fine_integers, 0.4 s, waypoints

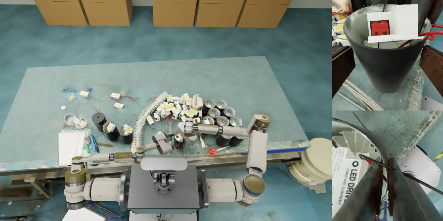R 389 -149 160, 1 -1 -100, -77 -64 0, 5. L 402 -84 149, 43 -78 -46, -88 -48 0, 77. Camera -140 0 1424, 53 -1 -85, 0 -100 1
38890,-14868,16012,28404,-13236,146,512,40167,-8388,14878,19860,-11725,12094,7683

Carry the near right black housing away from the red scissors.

38780,-14410,13998,28490,-13134,52,0,40126,-7962,12843,19884,-11732,12087,7164
